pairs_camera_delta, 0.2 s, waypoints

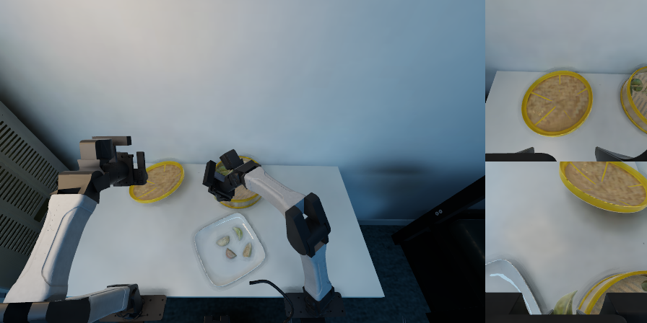R -90 145 868, -67 43 61, 6 -79 62, 26. L -359 54 710, -4 -16 99, 100 -1 4, 74. Camera 893, 3 -63 -77

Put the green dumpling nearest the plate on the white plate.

R: position x=-5 y=+24 z=-45 rotation rx=+3.0 ry=-0.6 rz=+3.3 grip=-6 | L: position x=+0 y=+0 z=+0 rotation rx=-0.1 ry=+0.0 rz=+0.0
